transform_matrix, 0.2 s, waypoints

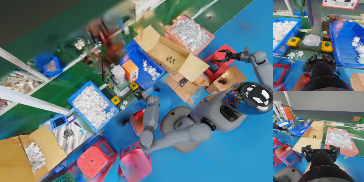R 300 -457 257, 76 30 -57, 37 -93 -1, 103. L 546 288 47, 64 9 -76, 14 -99 0, 27. Camera 261 526 1373, 22 -19 -96, -65 -76 0
right matrix: 0.536 0.366 0.761 0.300 0.204 -0.931 0.303 -0.457 0.819 -0.007 -0.573 0.257; gripper: 0.103
left matrix: 0.754 0.140 0.642 0.546 0.109 -0.990 0.088 0.288 0.648 0.004 -0.762 0.047; gripper: 0.027

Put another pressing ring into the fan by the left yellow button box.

left matrix: 0.757 0.140 0.638 0.544 0.107 -0.990 0.090 0.289 0.644 0.000 -0.765 0.045
